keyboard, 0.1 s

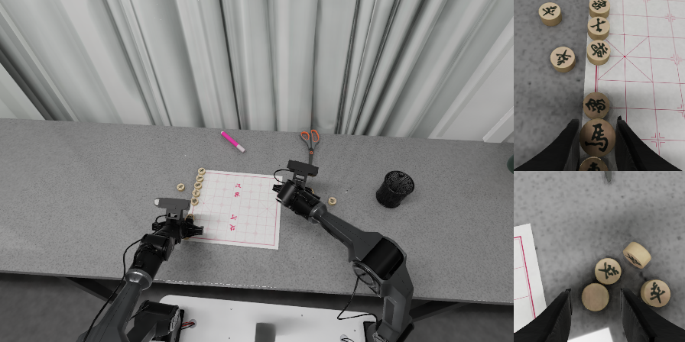R 135 847 493, 17 85 49, 95 0 -31, 36. L -216 849 393, 7 76 64, 100 0 -10, 25. Camera 905, 0 82 57, 100 0 0

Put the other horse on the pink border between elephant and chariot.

R> d1 f1 x1 L> x6
